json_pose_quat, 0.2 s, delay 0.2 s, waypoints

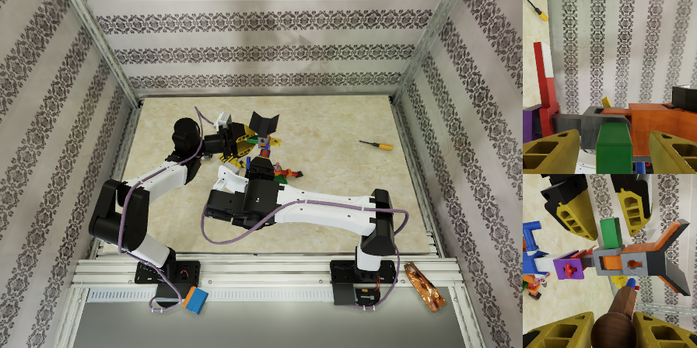R 211 6 319, 94 -8 -34, 31 -25 92, 26. L 323 38 282, 16 -99 0, 4 1 100, 47. Camera -173 -11 966, 49 2 -87, 0 -100 -2
{"right": {"position": [0.211, 0.006, 0.319], "rotation": [0.378, 0.662, 0.482, 0.432], "gripper": 0.026}, "left": {"position": [0.323, 0.038, 0.282], "rotation": [0.706, 0.704, 0.071, 0.041], "gripper": 0.047}}

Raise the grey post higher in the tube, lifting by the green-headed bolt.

{"right": {"position": [0.211, 0.006, 0.320], "rotation": [0.379, 0.661, 0.480, 0.434], "gripper": 0.000}, "left": {"position": [0.323, 0.038, 0.283], "rotation": [0.707, 0.703, 0.072, 0.044], "gripper": 0.005}}
